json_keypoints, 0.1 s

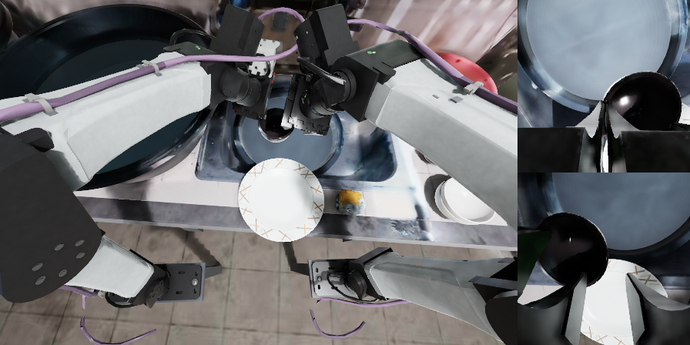R 326 -96 352, 52 7 -85, -17 -97 -18, 41. L 378 -22 330, 46 -46 -76, -49 -85 21, 2. Camera 42 4 752, 39 -2 -92, -2 -100 2
{"right": {"points": [263.5, -103.6, 454.1, 330.9, -66.0, 357.2, 320.5, -125.6, 346.3]}, "left": {"points": [322.2, 32.5, 420.7, 372.3, -31.5, 331.8, 383.1, -12.9, 327.2]}}

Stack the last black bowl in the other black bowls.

{"right": {"points": [271.1, -100.8, 444.3, 339.1, -63.3, 347.7, 328.6, -123.1, 336.8]}, "left": {"points": [321.8, 32.6, 419.4, 371.6, -30.0, 329.4, 381.4, -13.0, 325.3]}}
